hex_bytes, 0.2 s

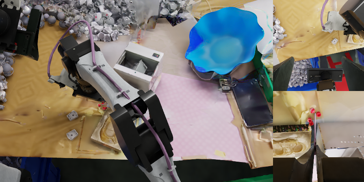R -93 736 435, 3 99 16, 31 -16 94, 3. L -277 485 422, 12 87 48, 97 0 -25, 87. Camera 802, 0 84 54, 100 0 0

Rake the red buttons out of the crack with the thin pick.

80D80A7B2800800800FFF800800800800800800000
